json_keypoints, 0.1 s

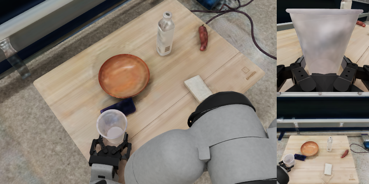R 489 321 32, 67 -70 -25, -72 -69 1, 73. Camera 213 420 890, 37 -29 -89, -64 -77 -2
{"arm": {"points": [409.6, 405.7, 62.3, 523.2, 353.6, 31.5, 455.6, 289.4, 32.1]}}

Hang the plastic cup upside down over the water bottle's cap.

{"arm": {"points": [410.1, 405.6, 64.4, 509.2, 339.7, 33.6, 470.2, 302.7, 33.9]}}
